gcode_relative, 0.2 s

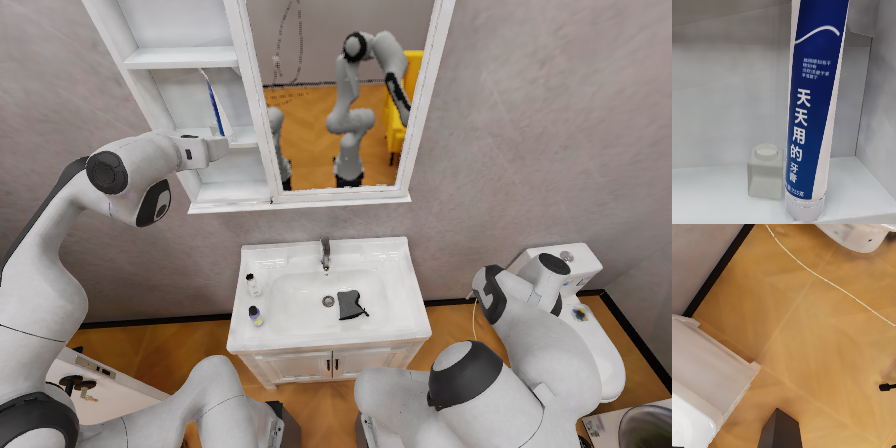R 214 -579 262, 0 0 -100, -82 -57 0, 78. L 531 265 717, 92 -16 -36, -18 -98 0, 77. Camera -122 -40 1116, 65 -4 -76, -7 -100 0

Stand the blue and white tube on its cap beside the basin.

T1 G91 G1 X0.0 Y0.0 Z0.0 A0.0 B0.0 C0.0 S77.6
T2 G91 G1 X2.8 Y0.7 Z2.1 A0.0 B-0.3 C0.1 S78.0
